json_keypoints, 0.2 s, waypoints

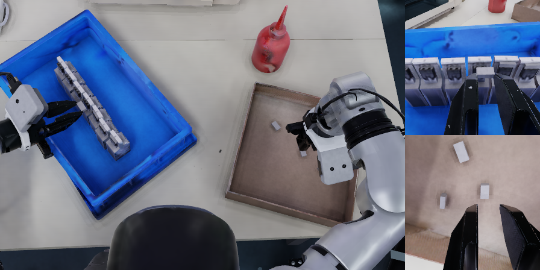R 281 -240 47, 0 1 -100, -23 97 1, 20. L 324 159 85, 52 -78 -34, -83 -56 0, 15. Camera -1 0 861, 34 -6 -94, -1 -100 6
{"right": {"points": [280.4, -241.7, 166.6, 285.5, -259.8, 46.4, 276.2, -221.0, 46.8]}, "left": {"points": [261.6, 253.0, 125.7, 309.8, 149.4, 84.9, 339.0, 169.0, 84.8]}}

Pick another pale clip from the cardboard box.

{"right": {"points": [280.6, -242.6, 157.5, 285.3, -263.3, 37.7, 276.4, -224.0, 37.4]}, "left": {"points": [261.8, 255.8, 128.1, 317.9, 157.6, 86.9, 334.5, 169.0, 87.1]}}
